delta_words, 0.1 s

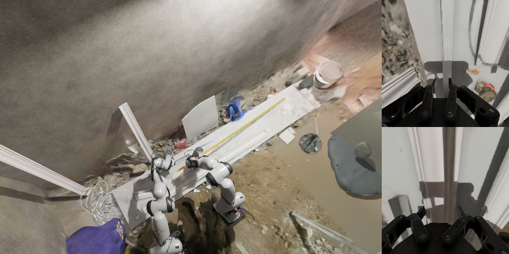R -66 2361 571, -22 96 -17, 58 -1 -82, 88. L -366 2322 529, -29 94 -19, 50 -2 -87, 36. Camera 2371, -3 92 39, 100 3 0

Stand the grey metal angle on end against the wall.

R left 3 down 4 away 3 tipaway 1 L down 3 near 2 tipaway 1 ccw 1
